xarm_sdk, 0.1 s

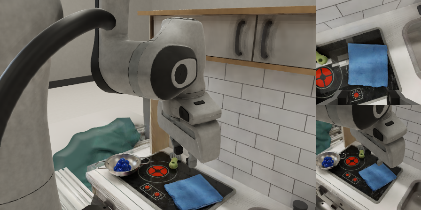R 337 5 112, 6 -1 -100, -30 -96 -1, 44. Camera -49 -335 398, 64 70 -32, 74 -67 0
arm.set_servo_cartesian([336.8, 4.9, 111.8, -179.5, -3.5, -17.2])
arm.set_gripper_position(476)

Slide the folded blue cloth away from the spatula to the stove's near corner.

arm.set_servo_cartesian([340.0, 7.0, 96.7, -179.5, -3.4, -18.1])
arm.set_gripper_position(477)
